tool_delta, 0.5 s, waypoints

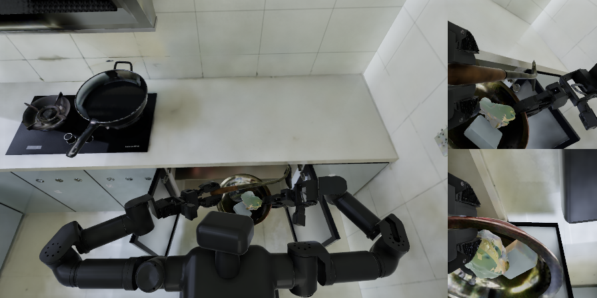R 184 1176 412, -63 78 7, -77 -63 10, 15. L -42 1028 417, 83 37 42, 9 65 -75, 27. Camera 1116, -1 85 52, 100 2 0

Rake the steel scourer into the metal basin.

R455554420499499499485 L472415492533507483473
